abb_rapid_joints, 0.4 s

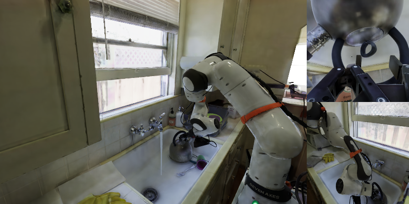R joints 6 45 -38 -125 146 133 -132, 535 -316 22, 76 -15 -64, 29 95 12, 50. Camera 0 616 614, 65 -71 -28, -73 -68 1
MoveAbsJ [6.4,45.2,-38.1,-125.5,146.1,133.0,-132.1], vmax, fine, tool0;
g_MoveTo 49.7;

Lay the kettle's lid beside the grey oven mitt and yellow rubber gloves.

MoveAbsJ [5.0,51.4,-36.1,-117.9,147.3,135.8,-128.4], vmax, fine, tool0;
g_MoveTo 49.9;
